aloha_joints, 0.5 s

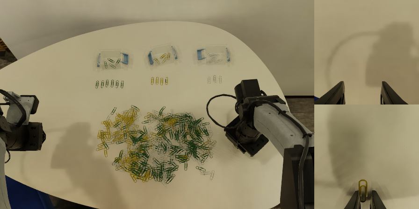R joints 6 99 57 -48 0 54, 282 -204 13, 0 0 -100, -75 -66 0, 13. L joints 30 79 62 -56 9 28, 265 349 129, 33 -1 -94, 0 -100 0, 40. Camera 3 -5 853, 44 4 -90, 2 -100 -4
[0.520, 1.374, 1.074, -0.980, 0.164, 0.494, 0.40, 0.097, 1.730, 0.992, -0.833, -0.002, 0.937, 0.13]

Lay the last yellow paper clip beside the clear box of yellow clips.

[0.520, 1.374, 1.074, -0.979, 0.164, 0.494, 0.41, 0.095, 1.680, 0.991, -0.835, -0.002, 0.937, 0.07]
